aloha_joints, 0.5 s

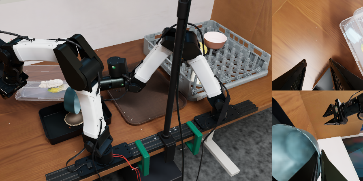R joints 61 122 64 54 -15 -77, 264 267 163, 28 96 -7, 24 1 97, 5. L joints 38 91 78 -49 -1 -3, 309 497 187, 37 32 -87, 66 -75 0, 42. Camera -550 377 811, 69 -32 -64, -42 -91 0
[0.656, 1.594, 1.363, -0.850, -0.021, -0.059, 0.44, 1.061, 2.133, 1.122, 0.938, -0.264, -1.350, 0.05]

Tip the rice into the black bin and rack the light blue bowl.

[0.656, 1.594, 1.363, -0.850, -0.021, -0.059, 0.44, 0.962, 1.760, 1.115, 0.269, -0.280, -0.888, 0.00]
